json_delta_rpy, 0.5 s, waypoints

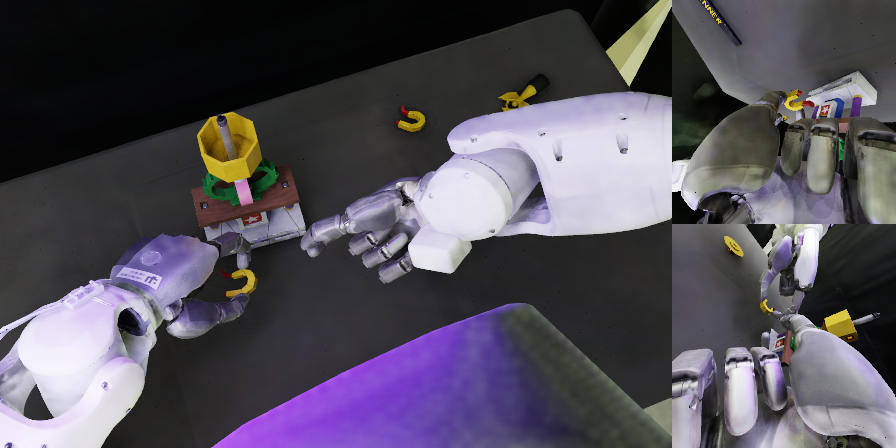R 415 -33 144, 3 98 -20, -6 20 98, 28, tips -30 -78 200, -25 -112 197, -14 -76 99, 6 -79 90, 22 -88 79. L 418 56 109, -5 -42 -90, 95 -30 9, 28, tips -44 78 196, -42 115 196, -18 73 100, 1 74 93, 22 80 85. Camera 187 29 789, 35 -14 -93, -37 -93 0

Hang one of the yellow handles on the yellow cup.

{"right": {"position": {"x": 1.3, "y": 49.9, "z": -35.4}, "rotation": {"roll": 1.0, "pitch": 1.3, "yaw": -1.9}, "grip": 0.29}, "left": {"position": {"x": -0.1, "y": 0.1, "z": -0.3}, "rotation": {"roll": 0.1, "pitch": 0.0, "yaw": 0.0}, "grip": 0.00, "thumb": {"thumb_x": 0.0, "thumb_y": -0.1, "thumb_z": 0.0}, "ring": {"ring_x": 0.1, "ring_y": -0.1, "ring_z": 0.1}}}
